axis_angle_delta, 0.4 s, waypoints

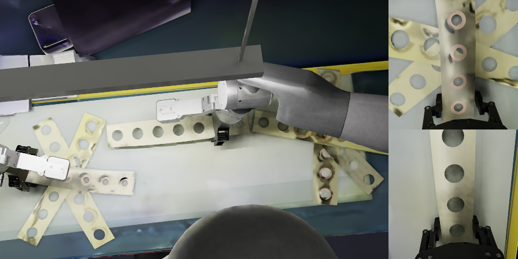R 354 -15 36, 0 17 -98, 100 2 0, 51. L 293 394 14, -4 -17 -98, -97 22 0, 53. Camera 113 51 1118, 21 -2 -98, -9 -100 0

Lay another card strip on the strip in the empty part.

right position: -0.1 0.1 -2.1; rotation: 0.00 0.69 0.72 0.2; gripper: 4.4
left position: 0.0 0.0 0.0; gripper: 4.4
